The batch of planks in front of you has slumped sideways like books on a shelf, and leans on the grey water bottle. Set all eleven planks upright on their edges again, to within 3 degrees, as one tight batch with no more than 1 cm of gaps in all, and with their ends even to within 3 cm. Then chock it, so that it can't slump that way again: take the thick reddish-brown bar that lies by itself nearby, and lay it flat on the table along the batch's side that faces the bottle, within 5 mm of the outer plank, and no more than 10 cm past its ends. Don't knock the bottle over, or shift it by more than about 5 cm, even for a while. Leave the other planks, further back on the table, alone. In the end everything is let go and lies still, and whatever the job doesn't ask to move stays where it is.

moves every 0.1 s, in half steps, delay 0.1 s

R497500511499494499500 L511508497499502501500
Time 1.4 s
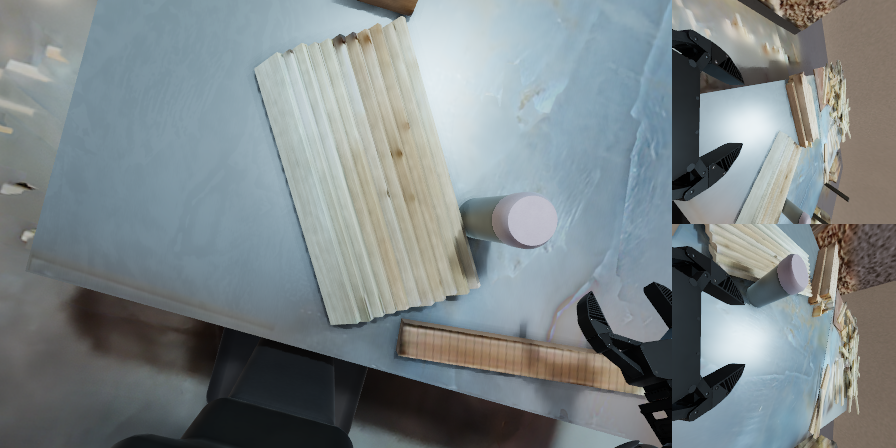C592 R606639228487558580599504513095e556627126 L389604261548558566580502440095e368596145

R493498521499488496500 L523514498497504503500
R485496551497474491495 L551534492493510510500
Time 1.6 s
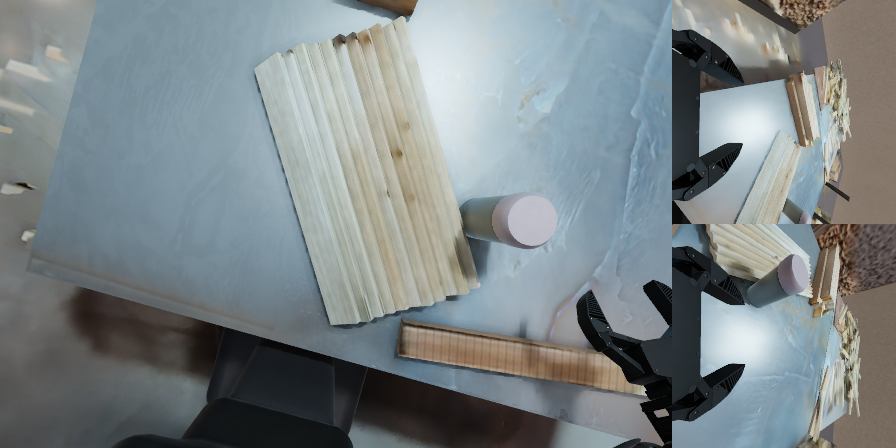C592 R606638229485559579598503517095e559626126 L391605260549559564579502439095e367596145

R479496570493464490495 L572550489491516514500
R472494594490452484491 L601566483487522515500
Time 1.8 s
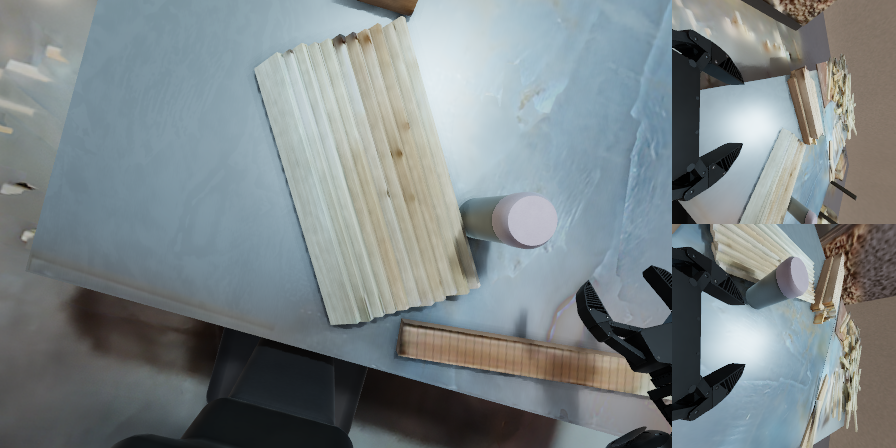C592 R603638236477561575596499530092e566624130 L398610260549563560576504435095e366595146

R467494610489444480493 L615576481484524518500
R463496614489442480490 L623578478483528520500
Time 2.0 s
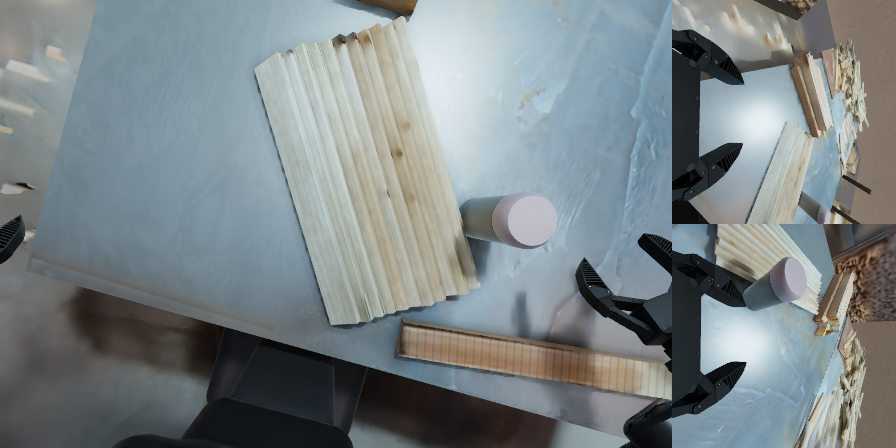C592 R600637247467566567587494548087e577619138 L408618258548570553570506429095e363594151

R464496613488442481493 L623576478484528518500e453484601
R459502601488442481490 L622574479487526518500e460490631
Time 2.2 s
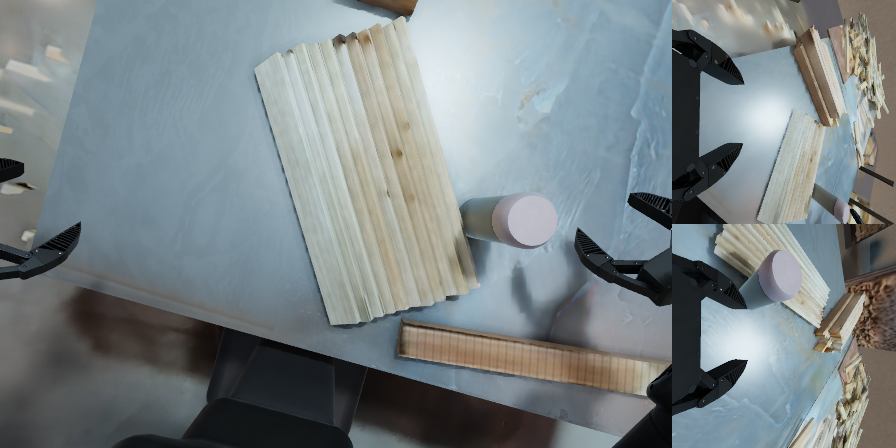C592 R596637259458571556574491566082e586613149 L421626257548576545563506423095e359593161

R456504593489442480493 L618576478486526520500
R446512577489442480491 L619572479486528520500
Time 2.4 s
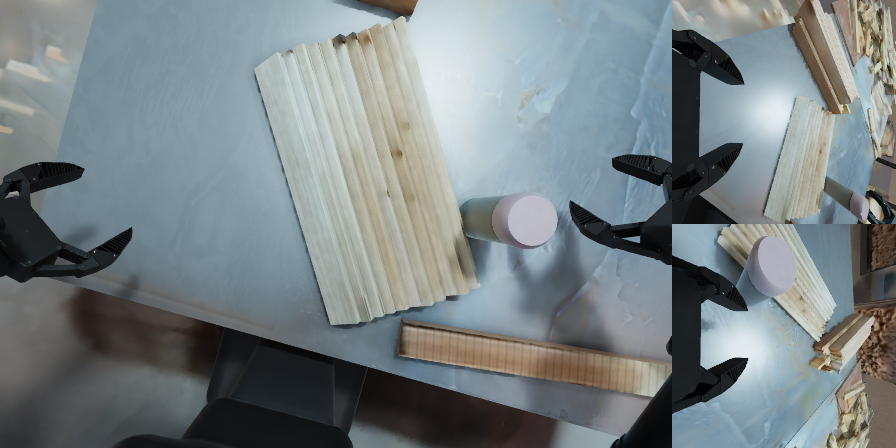C592 R591637268453576544558489581076e590607161 L433634254545581537556506418095e357594176

R442516570489442480494e506444622 L619570485486528520500
R433522557489442480493e491448617 L619570488486528520500e530450704
